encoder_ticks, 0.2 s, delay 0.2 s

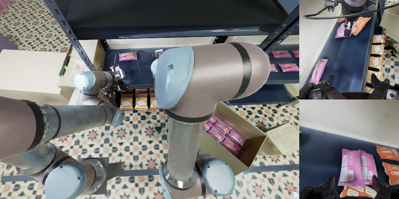R joints 96 -57 119 -193 -106 -186, 647 -144 61, 65 -21 -73, 1 -96 28, 86. L joints 60 -75 140 -198 -94 -131, 516 103 106, 55 -40 -73, -83 -28 -47, 88. Camera 65 -19 747, 43 -2 -90, -3 -100 1
3139,1394,3406,-152,841,-70,86,2727,1195,3638,-200,976,556,88

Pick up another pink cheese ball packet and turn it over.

3144,1402,3399,-153,832,-80,86,2727,1195,3638,-200,976,556,88
